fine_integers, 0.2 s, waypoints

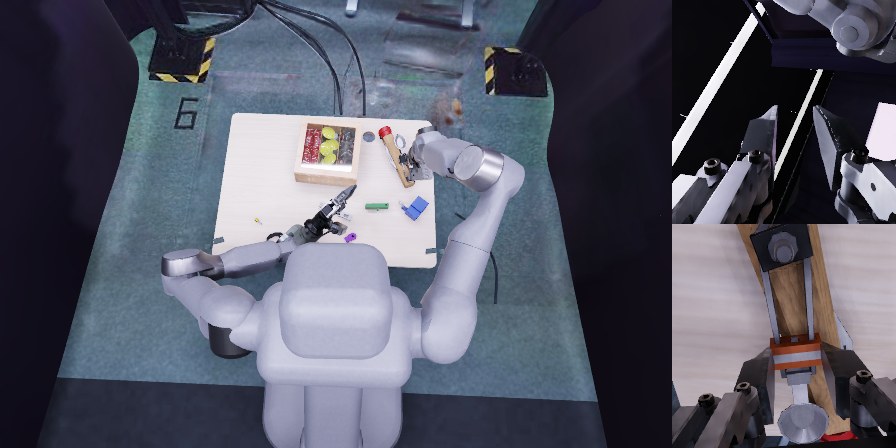R 632 -234 55, 32 8 -95, -22 98 1, 32. L 418 -33 292, 52 -62 59, 43 -40 -81, 25. Camera -40 0 1374, 30 1 -95, 4 -100 0
63201,-23430,5537,-3083,27961,612,3248,41843,-3283,29227,-3643,11240,-21553,2454

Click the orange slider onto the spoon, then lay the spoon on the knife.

63008,-22769,5531,-4542,27793,856,0,41843,-3266,29206,-3645,11245,-21550,2498
